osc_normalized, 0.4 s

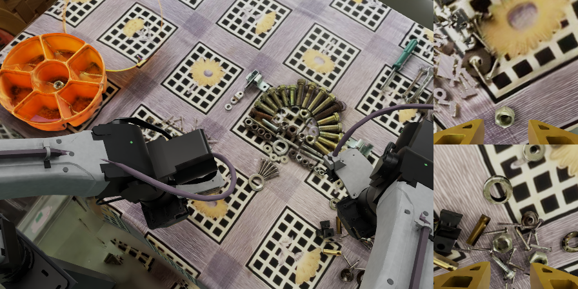R 420 -191 59, 9 -1 -100, 91 -40 8, 25. L 240 78 51, 10 -7 -99, -49 -87 2, 28. Camera 154 -91 749, 29 23 -93, 61 -79 0

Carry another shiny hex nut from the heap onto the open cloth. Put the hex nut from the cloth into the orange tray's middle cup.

[-0.001, 0.004, 0.005, 0.007, 0.002, -0.004, 0.48, 0.003, -0.002, 0.001, 0.004, -0.008, 0.004, 0.40]
